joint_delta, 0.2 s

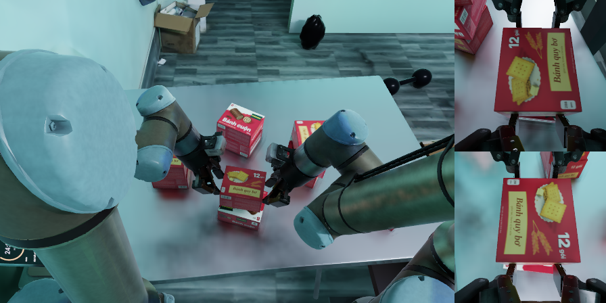R joints -51 -96 -150 -4 106 144, 334 -104 126, 8 41 -91, 98 -19 0, 48. L joints -94 -99 -136 -38 65 -82, 362 26 125, -9 -42 -90, -98 19 0, 48. Camera -111 8 884, 61 -1 -79, 0 -100 0

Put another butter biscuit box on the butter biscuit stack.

R509499523479499502501 L520511504478501518500
